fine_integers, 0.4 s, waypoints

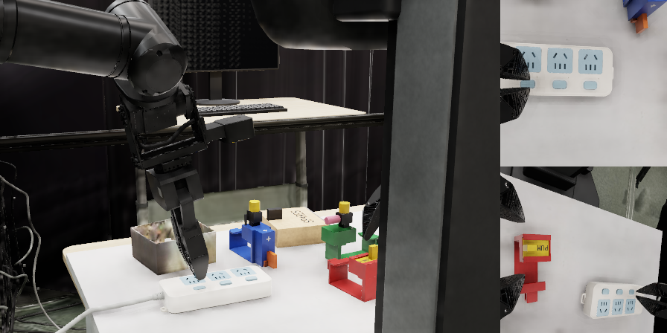R 147 -153 81, -8 64 -77, 99 13 1, 60. L 213 122 55, -1 -24 -97, -100 2 0, 7. Camera -599 405 400, 89 -40 -21, -41 -91 0
14672,-15314,8106,-16829,-19208,-6157,6005,21261,12190,5461,20714,-21128,2466,661

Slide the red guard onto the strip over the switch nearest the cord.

14656,-15310,8103,-16830,-19204,-6150,6024,21707,13264,5962,20149,-20657,3370,7931
